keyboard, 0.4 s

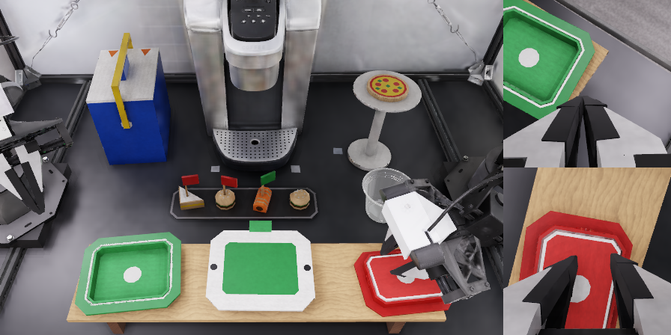R 192 514 302, -44 90 8, -29 -23 93, 24. L -291 454 351, 40 71 -58, -82 -1 -57, 0. Camera 668, -1 74 68, 100 1 0

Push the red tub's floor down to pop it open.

R> d51 r4 w5 i20 q22 j19
